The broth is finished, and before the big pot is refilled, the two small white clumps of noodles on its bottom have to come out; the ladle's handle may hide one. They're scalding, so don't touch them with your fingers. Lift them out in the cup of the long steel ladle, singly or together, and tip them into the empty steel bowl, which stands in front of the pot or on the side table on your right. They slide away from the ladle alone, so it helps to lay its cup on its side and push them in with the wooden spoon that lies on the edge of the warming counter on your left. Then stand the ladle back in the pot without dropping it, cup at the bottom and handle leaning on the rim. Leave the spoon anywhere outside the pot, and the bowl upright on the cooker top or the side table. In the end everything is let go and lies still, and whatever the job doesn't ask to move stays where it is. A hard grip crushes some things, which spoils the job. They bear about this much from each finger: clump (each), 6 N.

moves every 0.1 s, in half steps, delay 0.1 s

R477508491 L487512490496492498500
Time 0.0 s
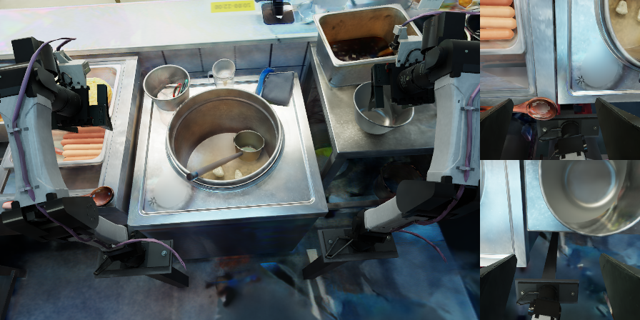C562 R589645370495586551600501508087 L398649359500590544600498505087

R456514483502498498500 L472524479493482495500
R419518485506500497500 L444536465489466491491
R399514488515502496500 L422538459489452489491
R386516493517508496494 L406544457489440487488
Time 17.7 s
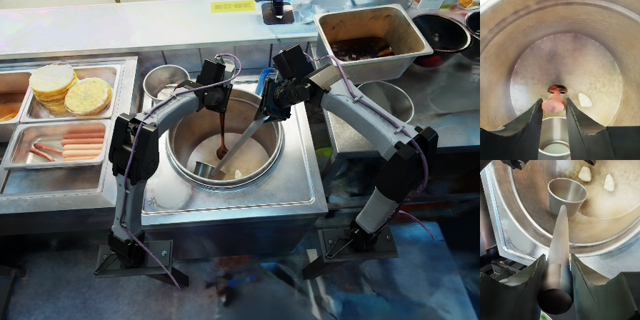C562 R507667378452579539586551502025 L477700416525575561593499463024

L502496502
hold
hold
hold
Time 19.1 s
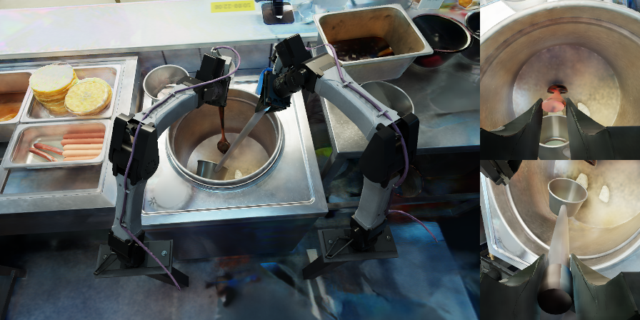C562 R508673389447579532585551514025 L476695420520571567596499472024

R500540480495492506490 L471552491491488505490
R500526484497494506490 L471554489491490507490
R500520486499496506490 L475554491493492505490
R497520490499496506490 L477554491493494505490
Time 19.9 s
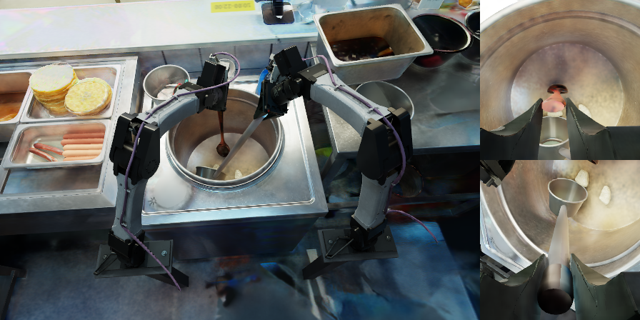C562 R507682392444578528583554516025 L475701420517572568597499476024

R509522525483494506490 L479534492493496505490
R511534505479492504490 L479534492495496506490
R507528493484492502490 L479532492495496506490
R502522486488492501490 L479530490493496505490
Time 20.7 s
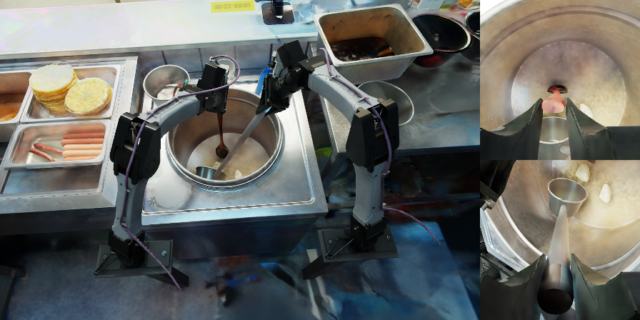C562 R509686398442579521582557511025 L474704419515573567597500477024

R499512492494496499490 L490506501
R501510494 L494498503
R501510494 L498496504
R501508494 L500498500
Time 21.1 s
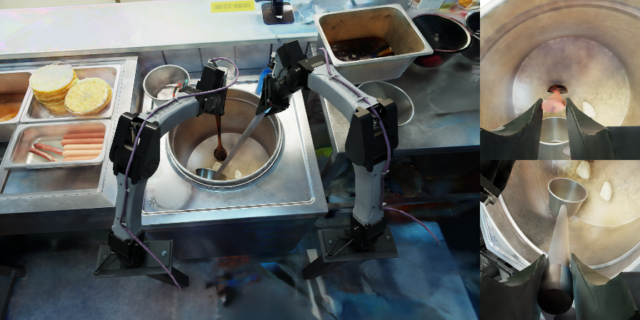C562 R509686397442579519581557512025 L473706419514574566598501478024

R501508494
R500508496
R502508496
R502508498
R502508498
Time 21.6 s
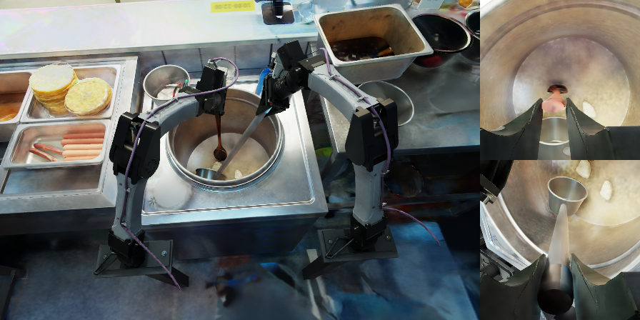C562 R509686397442579519581557512025 L472706419514574566598501478024

R500506498
R500506498
R500506498
R500506498
R500506498
R500506498
R500506498
R500506498
R500506498 L508496497500508502490
R500506498 L517496496500516504490
R502506498 L517498490498518504490
R500506498 L516502486496516504490
R500506498 L512504479492512503490
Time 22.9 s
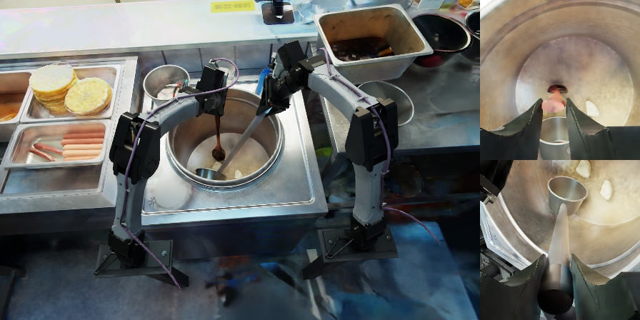C562 R510687397442579519581557511025 L472706418515574566597503475024

R500506498 L509508477490510503490
R500506498 L507508477490508501490
R502506498 L508506479490506501490
R502506500 L507508477488506501490
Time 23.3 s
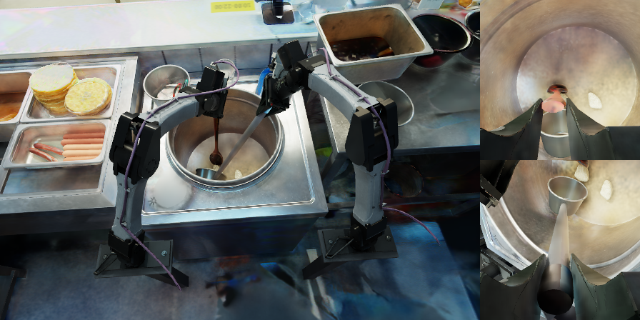C562 R510687397442579519581557511025 L471708416514577562596504473024

R500506500 L507508477488504501490
R500504498 L508504479490504499490
R500504500 L509506475488504499490
R500504500 L509506473488504499490
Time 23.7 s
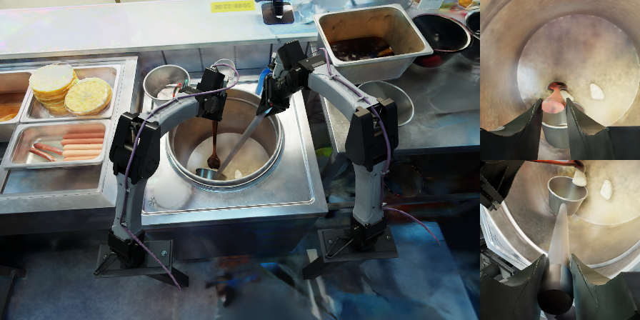C562 R510687397442579519581557511025 L470710413512581558596505472024

R500504500 L509506473486504498490
R500504500 L511506473488504499490
R500504500 L511504475488504497490
R500504500 L513502477488502497490
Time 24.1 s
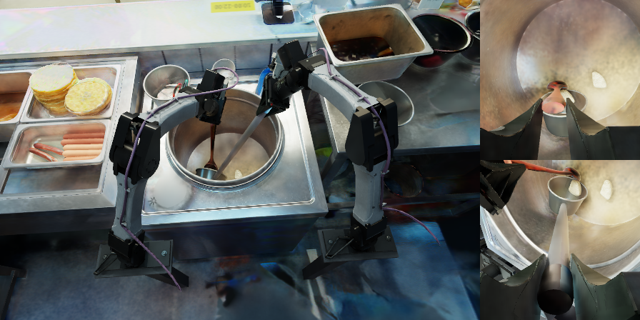C562 R510687397442579519581557511025 L469712409511585552596505472024

R500504500 L513504473488502497490
R500504500 L511504475488502497490
R500504500 L509506475488502497490
R503504494 L512498479490502497490
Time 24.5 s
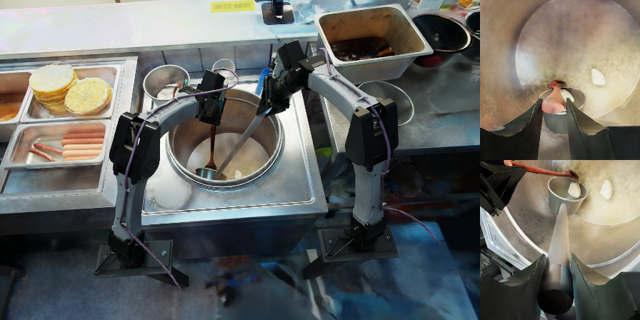C562 R510687397442579519581557511025 L469712408511585551596505471024

R503502490 L516492484493502495490
R503496470502500498490 L524464503503504492490
R504488452506498499490 L530434520511504489490
R498482447510498497490 L531418530517504488490
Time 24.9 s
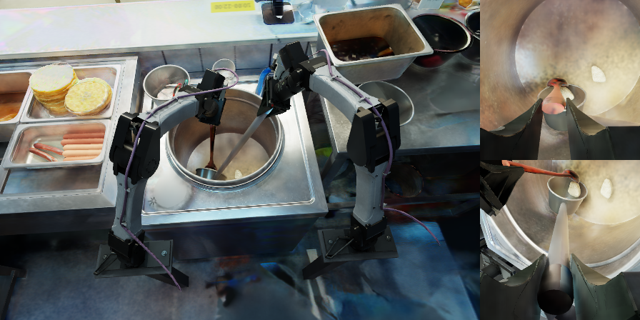C562 R511687396442579519581558510025 L468711407510586549596505472024

R488478450515494496490 L534402540524504485490
R479470457519492496490 L530402538524502487490
R477468459522490499490 L526400537526504487490
R473440475524490501490 L525400531523504489490
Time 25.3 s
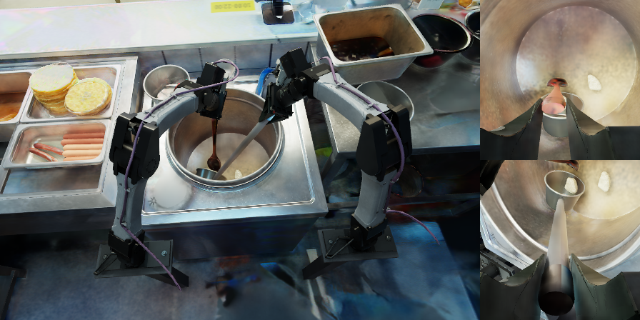C562 R511686390444580522583555508025 L471705412513583555596504472024

R471410487526490505490 L522404523521504490490
R476416463516504498490 L549422510517518492490
R483424438511520491490 L577442497513530491490
R485418420511538489490 L610450487511544491490
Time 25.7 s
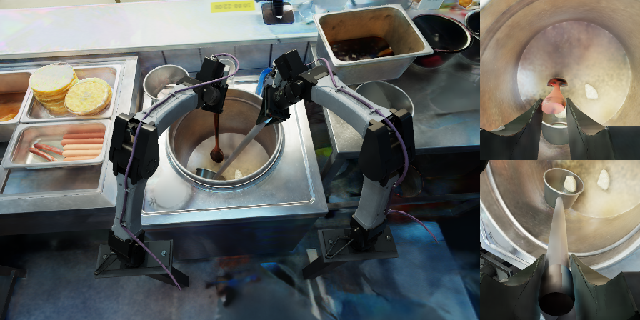C562 R509684385448582524585551509025 L473700415516579559595503470024

R489416420512552487490 L633460477509552489490
R494414429513564489490 L642468474509556489490
R499414439517572492490 L636488471505558493490
R502404448522576499490 L630498469505558494490
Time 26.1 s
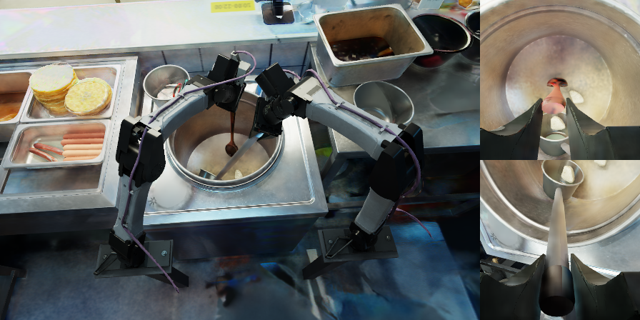C562 R503678368463588531590542490025 L490693412532575558586502449024

R502396452524578503490 L629498467507558495490
R510414465524570503490 L607502462505552494490
R517436476524562503490 L587506462502546496490
R524466499524544505490 L552524468498532500490
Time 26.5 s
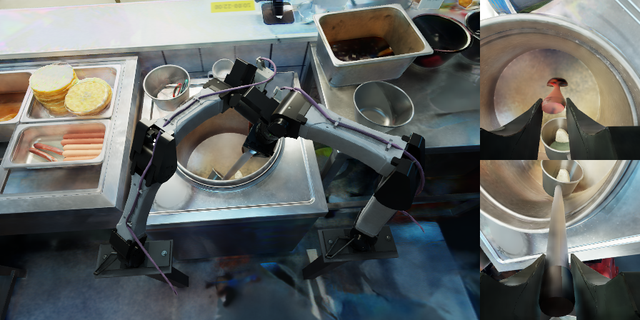C562 R501674353482590540587534463025 L506694407547573550571502430024

R531492514522530503490 L527540475496520502490
R535500526520518502490 L516542482496512500490
R529506529518512498490 L512548479494510501490
R534508538516510498490 L514534482496510500490
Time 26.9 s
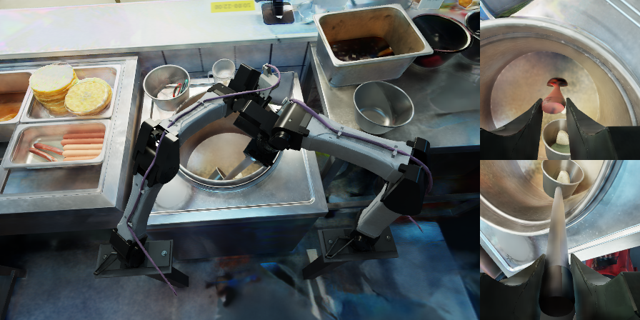C562 R502676350485589544580537453025 L509699405550573546566503425024

R544510541512508497490 L517520488498508498490
R555508545508506499490 L516514488498508498490
R563508548504502500490 L516512488496508498490
R563512546500498500490 L514512485496508498490
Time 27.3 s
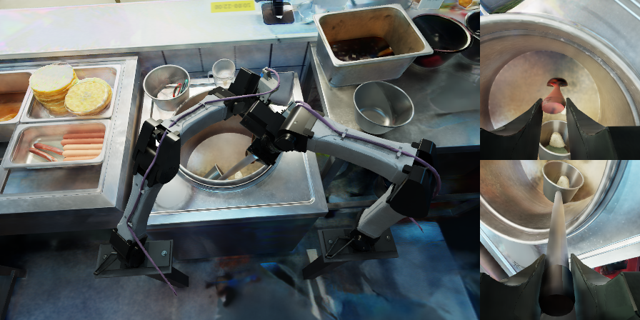C562 R504678353483587546576541450025 L509701405550573546565503424024

R560516541498496500490 L514512485496508498490
R556518541498494500490 L514514485496508500490
R552520540496492500490 L514512487496508500490
R544508539498490502490 L516514488496506500490
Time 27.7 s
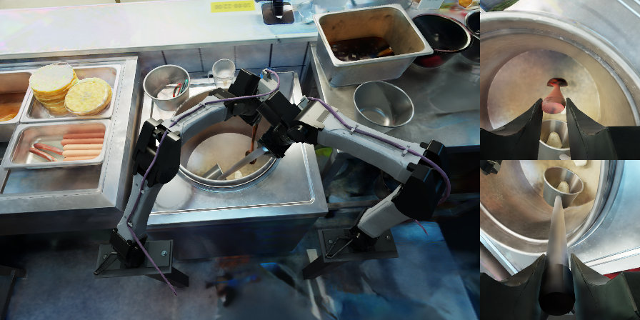C562 R511681360479588543571544445025 L509702405550573546565502424024

R540498539502488502490 L516522488496506500490
R531496528504490500490 L514522487496506500490
R522496517506492499490 L514522487496506500490
R517494512506494497490 L514520485494506499490
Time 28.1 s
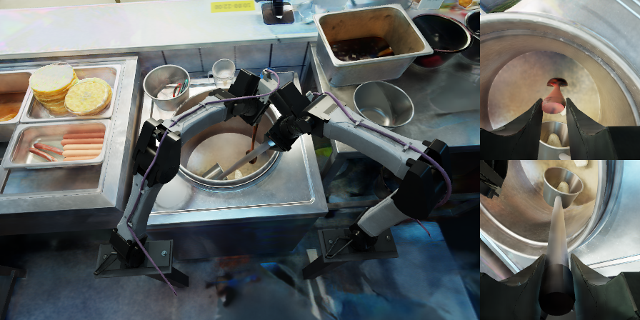C562 R514682365475588540571544446025 L509703405551573546565503424024

R517494510506496497490 L514516487496506500490
R517492510506498497490 L514516487496506500490
R519492512506498497490 L514516487496506500490
R517492510506498497490 L514516487496506500490
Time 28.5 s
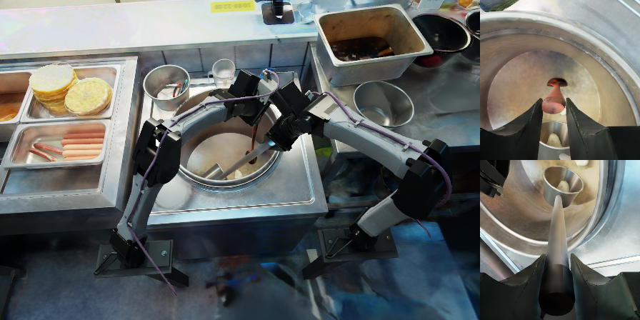C562 R514682365474588539572545447025 L509703405551573546565502424024

R515492508507500495490 L511514489496506500490
R513492506507500495490 L507510493
R511492507506502497490 L502502496
R509492507506502497490 L500498500
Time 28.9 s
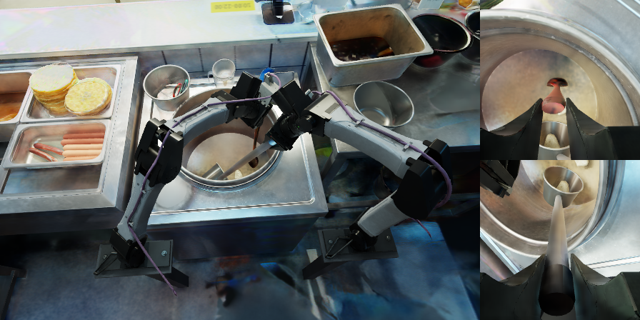C562 R515682365473588539573545449025 L511705403552574543563501422024

R509492507506504497490
R507494509504504498490
R507492509504504498490
R505494507504504498490
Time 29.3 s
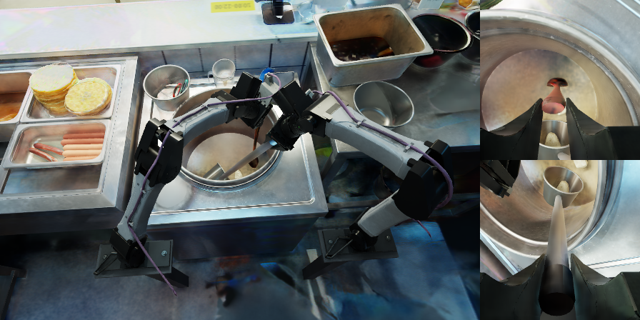C562 R516682365474588540574545449025 L511705403552574542563501422024

R503494508
R501494506
R500496504
R500496502
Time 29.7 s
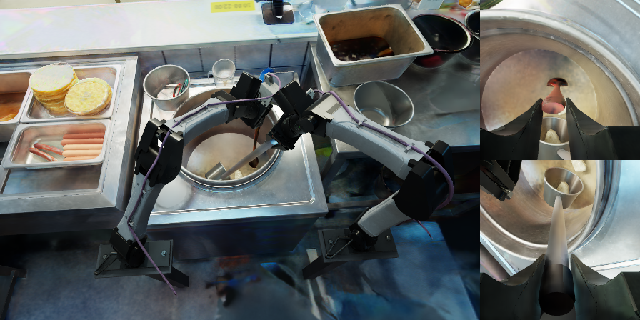C562 R516682366475588541574544449025 L511705403552574542563501422024

R498496502
R498496502
R498496502
R498496502
R498496502
R496496502
R496496500
R496496500
R496496502 L501496492500508502490
R496496500 L502494482500516504490
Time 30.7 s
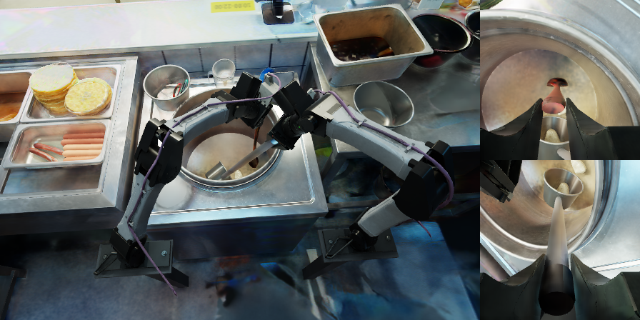C562 R517682366476588542574544449025 L511705403552574542562501422024

R496496500 L505492472499524506490
R498496500 L510488469502528504490
R496498500 L514484467504532504490
R496498500 L516482464504534502490
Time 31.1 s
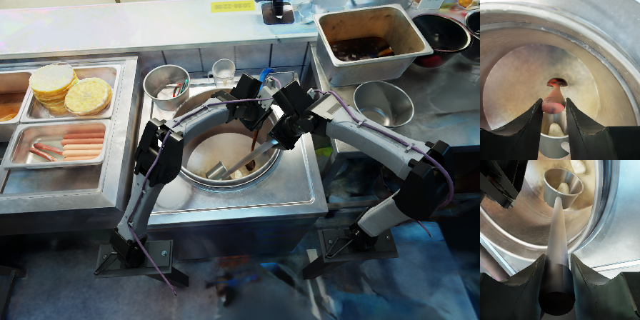C562 R517682366476588542574544449025 L511707400553577536555502416024

L517480462502534502490
L518476464504534502490
L509478473502526504490
L504476484504516502490
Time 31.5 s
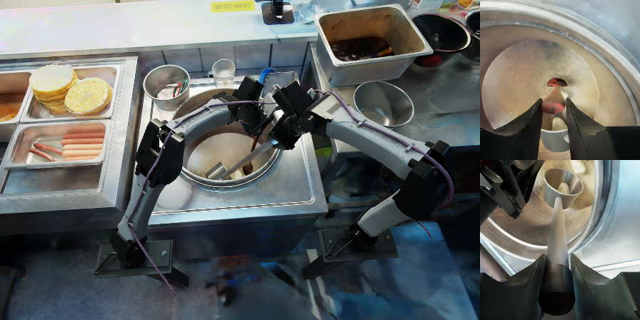C562 R517682366476588542573544449025 L511709394554580526541502409024

L499474494504510502490
L494474497504506502490
L490476497504504504490
L490476503504502504490
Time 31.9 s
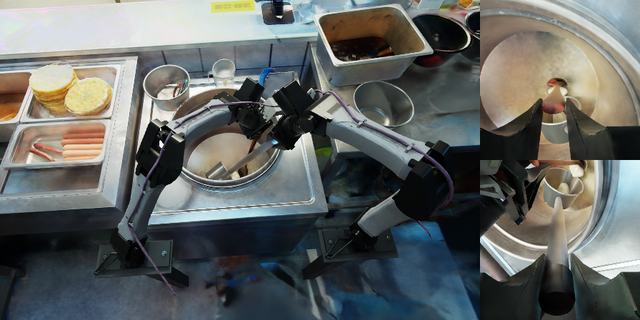C562 R517682366476588542573544449025 L509710391552583522536502407024

L486478502503500506490
L483478504503498506490
L485478508505498507490
L481478508505498509490
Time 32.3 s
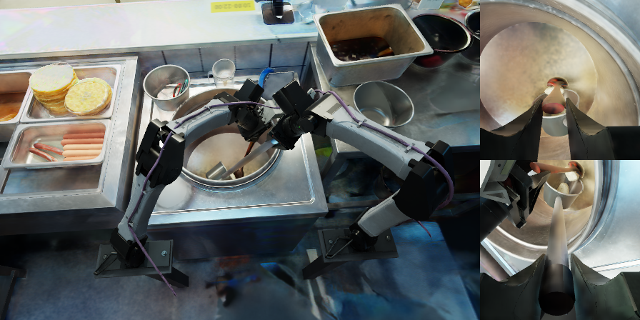C562 R517682366476588542573544449025 L507712389549585519535501406024

L481480508503498508490
L481478508505498507490
L483488504503498506490
L482498500501498508490
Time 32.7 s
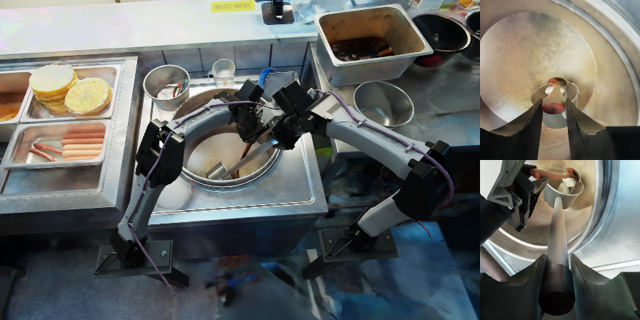C562 R517682366476588542573544449025 L505712388545587517534501406024

R488490501 L482482502503496506490
R480482502504498502490 L483468506506494503490
R454472495508498497490 L473454509506490501490
R431460486511498493490 L461440510506486499490
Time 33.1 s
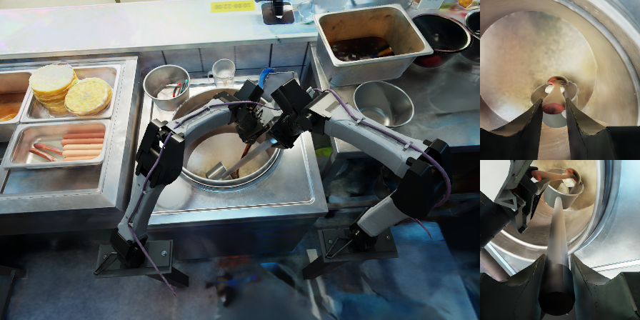C562 R516681367477588541574543449025 L505712388545588517534501406024

R422450477513500491490 L454430511506482497490
R426446475513504493490 L452420515506478497490
R431440474515506496490 L456412517507476495490
R432436476517508496490 L458408517507476493490
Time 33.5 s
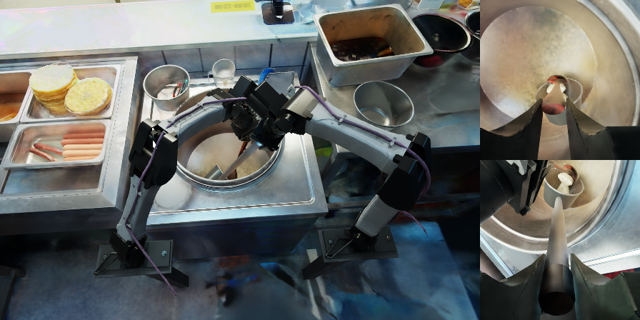C562 R505676361484589543581537453025 L501707388545587519538500408024

R430434478518510498490 L462408518509476493490
R428432480520512500490 L461408520507476493490
R452438480520512502490 L466428512504480496490
R476444477518514502490 L471444505500482498490
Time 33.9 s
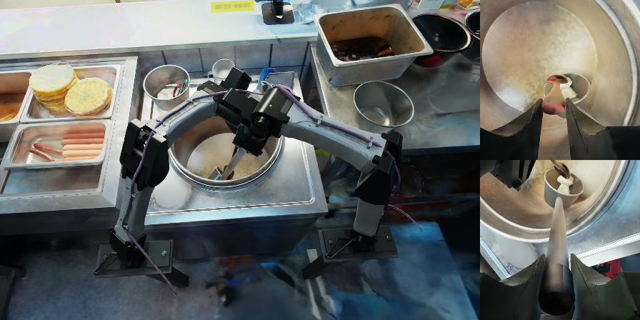C562 R495670354493588546585529456025 L496699389544587523546500411024

R493452489515512506490 L479452506502486498490
R496460500513510508490 L481458504502488498490
R491470509511508511490 L487460511504490496490
R489472509511508511490 L488460513506490497490
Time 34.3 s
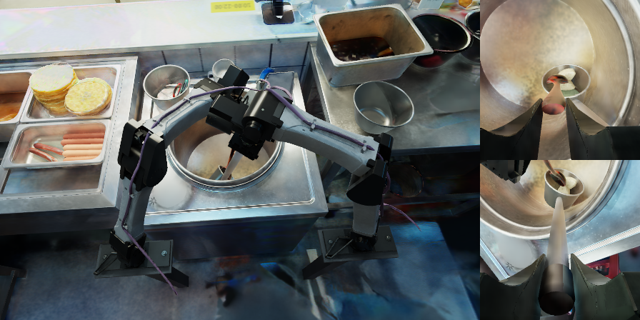C562 R495667351498587549585527455025 L494698388542588522549498413024

R489476505509506511490 L490460513506492497490
R489476505509506511490 L490458513506492497490
R492478503507504509490 L494458513509494495490
R494480503505502509490 L497464512509496495490
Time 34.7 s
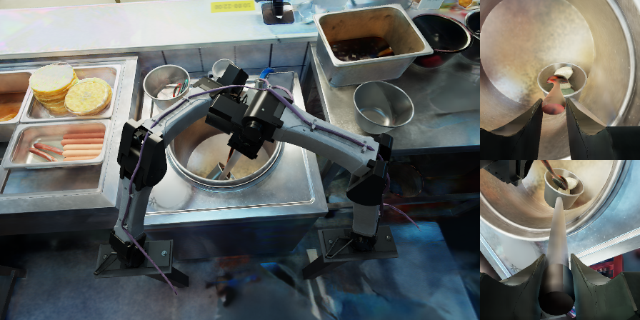C562 R494666352498586551584530454025 L493697389541588523551498414024

R496484502503502506490 L499474506506498497490
R498488500 L504488502
R500492498
R500494498 L502506500
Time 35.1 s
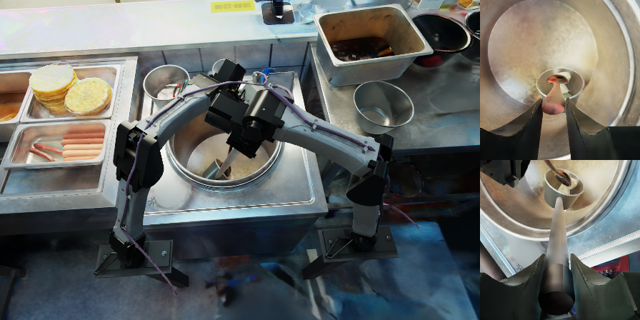C562 R493665352496585552582532453025 L492692390543586527552501415024

R502494498 L502506498
R502494498 L502506498
R502494498 L502506498
R502494498 L502506498
R502494498 L502506498
R502494498 L500506498
R502494498 L502506498
R502496498 L502506498
R502496498 L500506498
R502496498 L500506498
L500506498
L500504498
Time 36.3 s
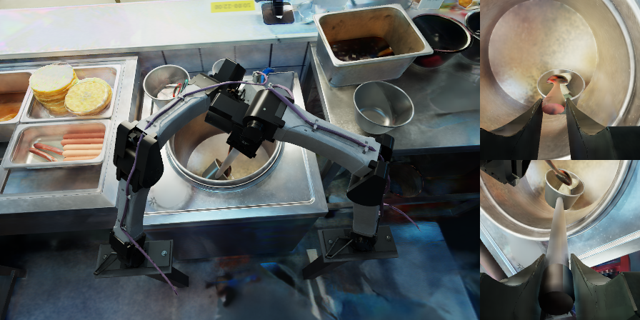C562 R493664352496585553582533453025 L493692390543586527552501415024

L500506498
L500504498
L500504498
L486494484498500498490
L471484471498500496490
L454448466506494485490
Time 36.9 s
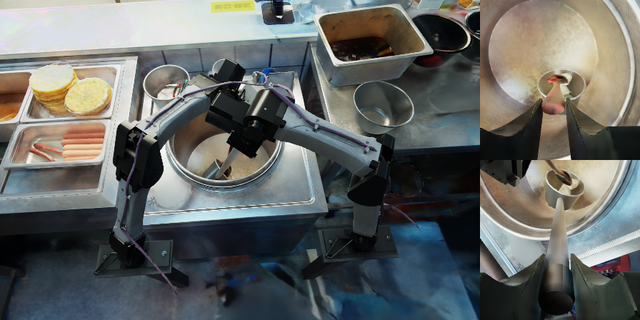C562 R494664352496585553582533453025 L492693389543586527552501415024

L443406473517490474490
L423368487530480467490
R500504502 L407352489534474466490
R500506500 L393368484531468471490
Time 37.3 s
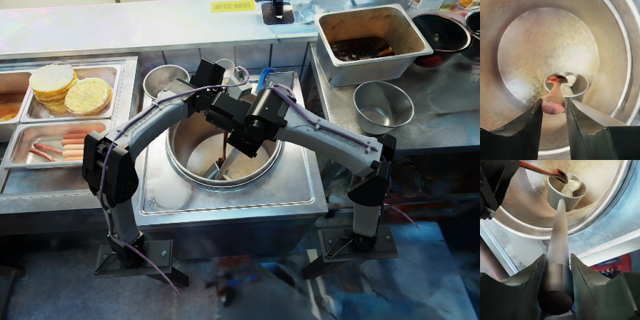C562 R494663352495585553582533453025 L482680387550577540558504419024

R500506500 L384388479527466477490
R517512508 L380406474524466481490
R532516516498500496490 L376412476524464483490
R550518534 L372414477526462481490
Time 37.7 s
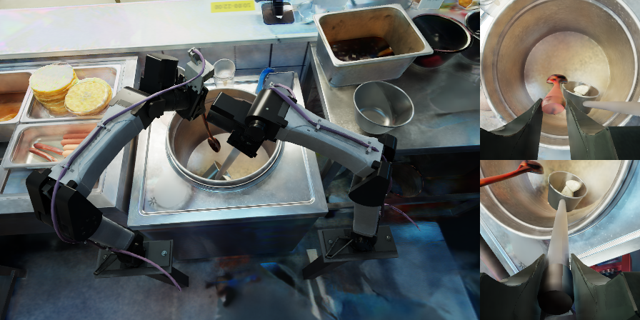C562 R494663352494585553582535454025 L464659384551560561572508431024

R563522550499500494490 L370414477526460481490
R569532568501498492490 L366422473524460481490
R568538574501496492490 L368430473523460478490
R568542574499494492490 L366446474523460478490
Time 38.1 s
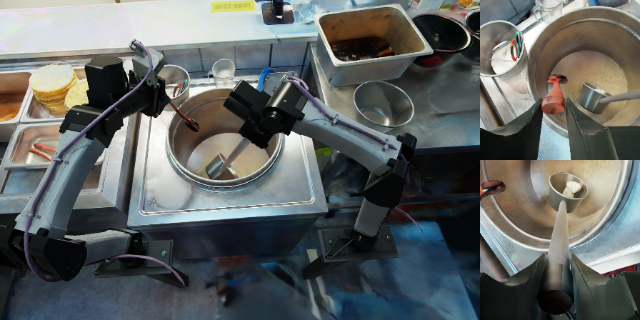C562 R501663361493583555579538453025 L441642380540542581587510452024

R568544572495492491490 L366460476520460480490
R565546568495490491490 L362476478518458480490
R563546566495488493490 L359484480518458480490
R557544561494486497490 L363492480519460478490
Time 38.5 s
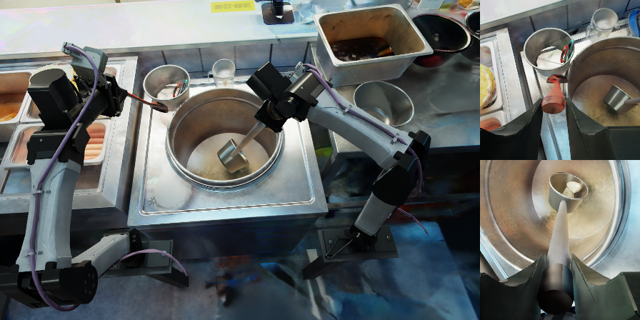C562 R512666375494581558579540453025 L415633377518525595598507479024

R558542559494486499490 L371496483517464478490
R543536543494486499490 L401510485510474479490
R531532530494486499490 L427520488506480481490
R515534510492488501490 L467560492506492485490
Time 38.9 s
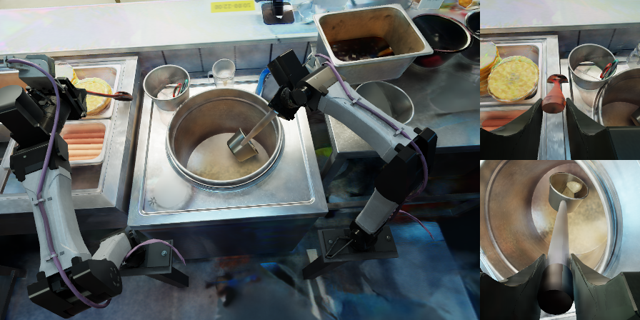C562 R521669387494580560580540455025 L391631375497514599600499504024

R506538501492488503490 L490590497509498489490
R501540494492490503490 L502588500511502491490
R501540492492492503490 L502568502513502493490
R498538484492492501490 L497550508496502496490
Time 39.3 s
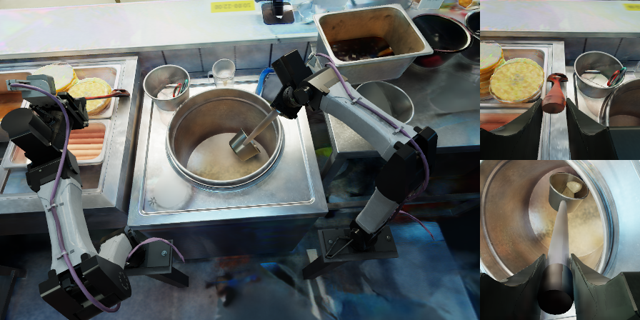C562 R523672389493580560581540457025 L388639375494502600600497506024

R496538479494492501490 L495534507482502496490
R483542456503484494490 L495566507460502495490
R471544434510476487490 L497600512446504496490
R454546412517470478490 L500650496444504496490
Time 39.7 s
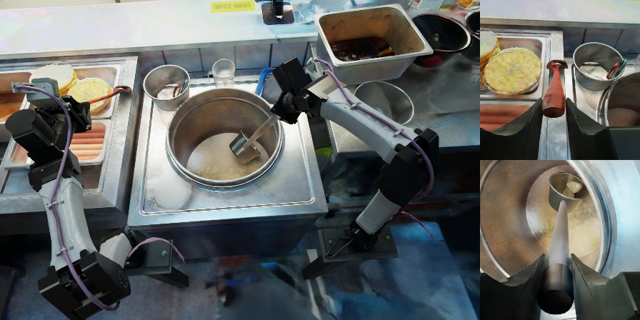C562 R522675386492578562583540461025 L388645375495513599600494506024

R451552404521468472490 L504676480450502496490
R452558408524470469490 L507678477456502499490
R460562413526476465490 L506674479458502499490
R461580421525480457490 L504652480462502502490
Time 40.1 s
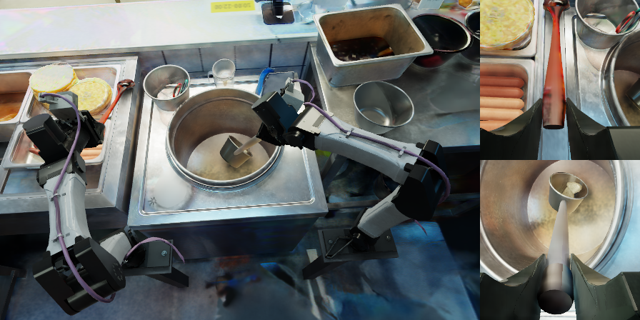C562 R510678370485569571591537483025 L389668374498536593600492505024

R460596425524482450490 L503642476464500502490
R445592437528486451490 L501622478470500503490
R432588446530488451490 L500606482471500503490
R428592458530490449490 L498590484475500503490
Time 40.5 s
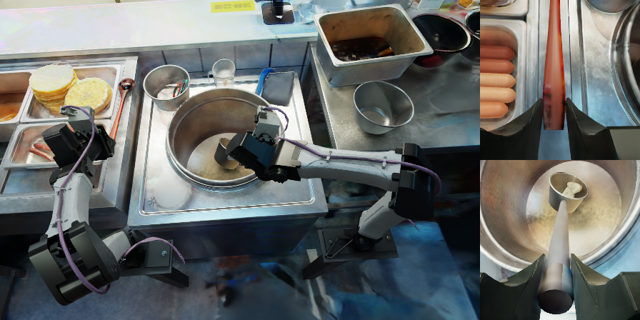C562 R497682356484558580597525501025 L390686372500549587600492505024

R427594465530492449490 L500580486477498503490
R440592479528494449490 L497558488483498506490
R453588489526496451490 L495542491487498507490
R488588497521498454490 L488512497495496507490
